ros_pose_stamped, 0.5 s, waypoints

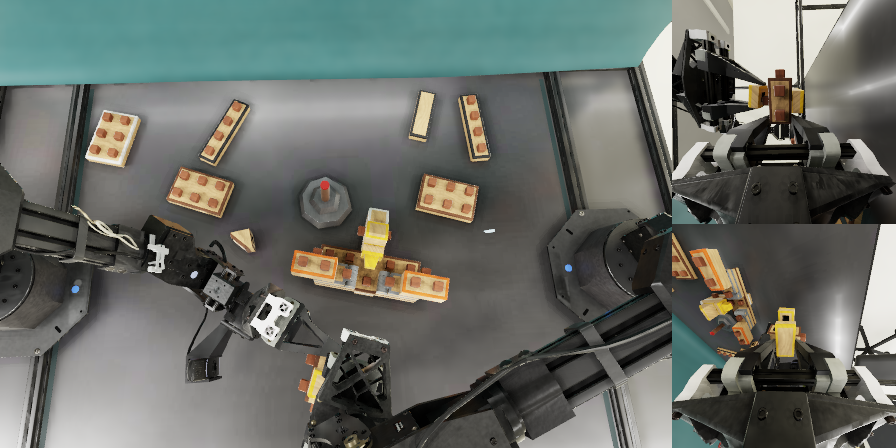R -156 -13 171, 22 8 -97, -94 30 -18, 30. L -110 -8 130, -53 -84 1, 1 -2 -100, 31. Camera -120 -7 704, 29 -2 -96, -3 -100 1
right_pose: {position: {x: -0.1558, y: -0.0126, z: 0.1715}, orientation: {x: -0.590, y: 0.799, z: -0.032, w: 0.112}}
right_gripper: {position: 0.0304}
left_pose: {position: {x: -0.1104, y: -0.0075, z: 0.1299}, orientation: {x: -0.203, y: -0.674, z: 0.685, w: 0.191}}
left_gripper: {position: 0.0307}

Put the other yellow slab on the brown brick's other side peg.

right_pose: {position: {x: -0.1378, y: -0.0075, z: 0.1721}, orientation: {x: -0.579, y: 0.807, z: -0.035, w: 0.114}}
right_gripper: {position: 0.0000}
left_pose: {position: {x: -0.1044, y: -0.0051, z: 0.1225}, orientation: {x: -0.185, y: -0.682, z: 0.679, w: 0.196}}
left_gripper: {position: 0.0000}
